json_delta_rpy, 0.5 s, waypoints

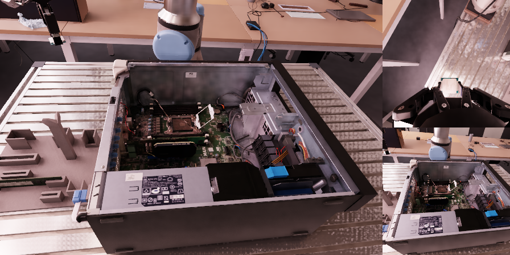R 13 -425 135, 0 0 -100, 89 46 0, 52. Camera 770 -91 483, -69 13 -72, 11 99 7

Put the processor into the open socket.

{"arm": {"position": {"x": 112.8, "y": 144.1, "z": 88.2}, "rotation": {"roll": -0.2, "pitch": 0.0, "yaw": 27.5}, "grip": 0.13}}
